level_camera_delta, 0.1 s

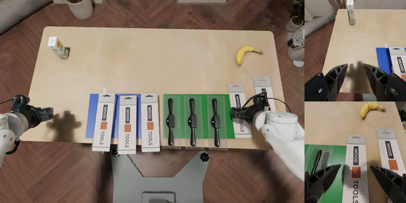R 380 808 209, -1 87 50, 100 0 2, 79. L -427 714 187, 1 86 50, 100 0 -1, 42. Camera 854, -1 96 29, 100 1 0

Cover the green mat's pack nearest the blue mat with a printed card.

R501512503500500503501 L500500500500500500501
